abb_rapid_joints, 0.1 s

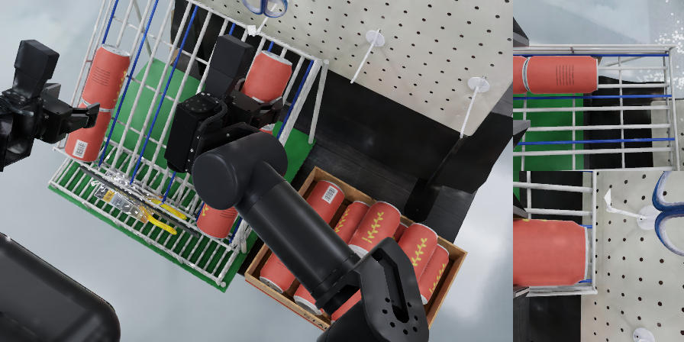R joints -60 -11 78 -87 -95 14 -81, 558 67 331, 80 -5 -59, -3 -100 4, 64. L joints 8 89 -23 -134 96 10 53, 408 342 296, 72 13 -68, 9 -99 -10, 71. Camera 140 -177 1111, 35 21 -91, 51 -86 0
T_ROB_R: MoveAbsJ [-60.1,-10.8,77.6,-87.3,-95.4,14.0,-80.6], vmax, fine, tool0;
T_ROB_R: g_MoveTo 64.0;
T_ROB_L: MoveAbsJ [8.4,88.8,-22.6,-134.4,96.1,9.7,52.7], vmax, fine, tool0;
T_ROB_L: g_MoveTo 70.5;

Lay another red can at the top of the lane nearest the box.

T_ROB_R: MoveAbsJ [-60.0,-7.8,79.3,-80.2,-93.7,13.7,-79.0], vmax, fine, tool0;
T_ROB_R: g_MoveTo 23.8;
T_ROB_L: g_MoveTo 70.3;
